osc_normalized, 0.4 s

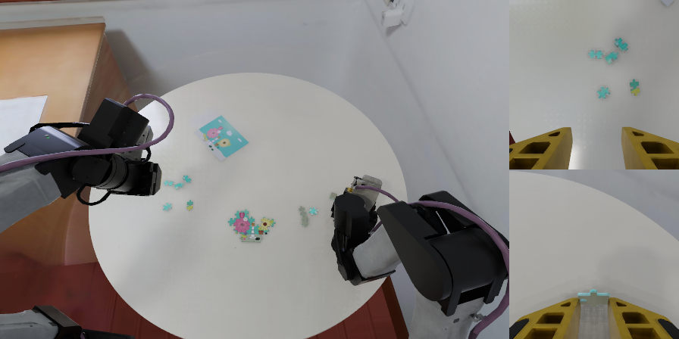R 409 -256 22, 89 -30 -33, -31 -95 2, 19. L 301 223 167, 46 3 -89, 5 -100 -1, 33. Camera -14 -44 704, 56 7 -82, 12 -99 0

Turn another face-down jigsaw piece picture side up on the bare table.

[-0.423, 0.060, -0.055, -0.135, 0.174, -0.042, 0.20, 0.000, 0.000, 0.000, 0.000, 0.000, 0.000, 0.30]
